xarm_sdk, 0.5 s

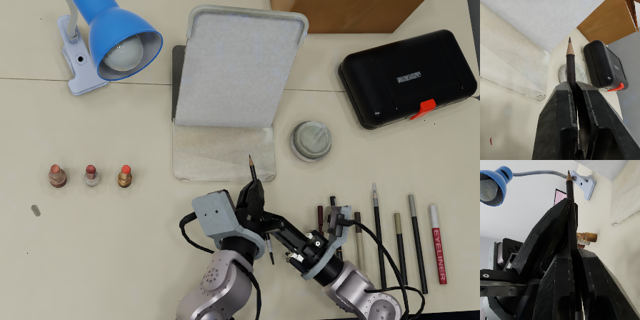R 299 -26 88, 65 76 -1, 16 -14 -98, 6. L 343 -6 96, 89 -32 -32, 5 -63 77, 6. Camera 142 206 874, 29 -23 -93, -2 -97 23
right.set_servo_cartesian([299.5, -26.0, 87.9, -90.3, -12.2, -40.2])
right.set_gripper_position(66)
left.set_servo_cartesian([343.3, -5.6, 96.5, 112.4, -33.3, 57.4])
left.set_gripper_position(67)

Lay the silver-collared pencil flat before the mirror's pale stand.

right.set_servo_cartesian([300.3, -32.6, 88.5, -90.5, -12.3, -40.1])
right.set_gripper_position(222)
left.set_servo_cartesian([343.2, -4.7, 96.6, 112.6, -33.4, 57.7])
left.set_gripper_position(0)
